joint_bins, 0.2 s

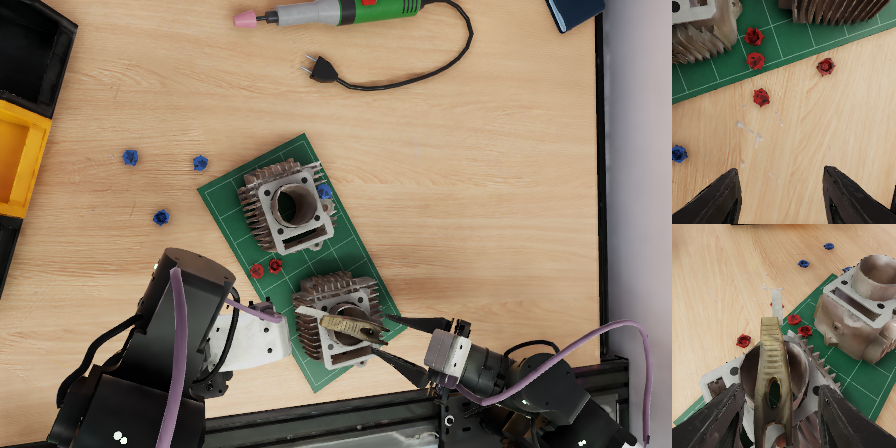R joints 44 49 18 -1 -20 -13, 166 -64 134, 34 80 -49, 92 -38 2, 41. L joints -23 74 57 -62 19 54, 199 156 144, 4 -36 -93, -99 -17 2, 43. Camera 306 207 714, 0 -33 -94, -2 -94 33

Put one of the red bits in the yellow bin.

107 108 136 95 111 115 116 125 132 114 151 126 115 115
